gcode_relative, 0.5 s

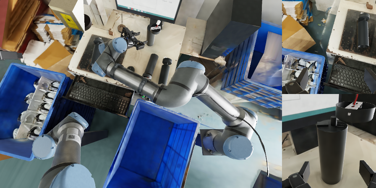R 695 -12 117, 55 -76 -34, -81 -59 1, 80. L 376 529 414, 49 0 -87, -2 -100 -1, 88. Camera 102 1 868, 24 0 -97, 0 -100 0

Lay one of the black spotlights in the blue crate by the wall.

T1 G91 G1 X14.4 Y-18.1 Z-8.8 A0.1 B-0.1 C0.3 S80.2
